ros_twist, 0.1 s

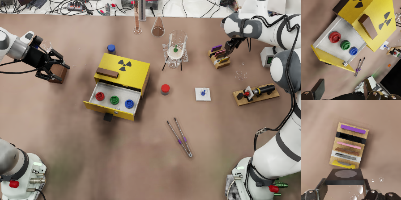R 621 -478 158, 1 -2 -100, 60 -80 2, 60. L 370 342 271, -14 -75 -64, 54 -60 59, 65. Camera -198 -30 1184, 44 -1 -90, 2 -100 2

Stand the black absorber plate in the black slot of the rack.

right_twist: {linear: {x: 0.028, y: 0.017, z: -0.003}, angular: {x: 0.01, y: -0.01, z: -0.17}}
right_gripper: {position: 0.020}
left_twist: {linear: {x: 0.000, y: 0.000, z: 0.000}, angular: {x: 0.00, y: 0.00, z: 0.00}}
left_gripper: {position: 0.064}
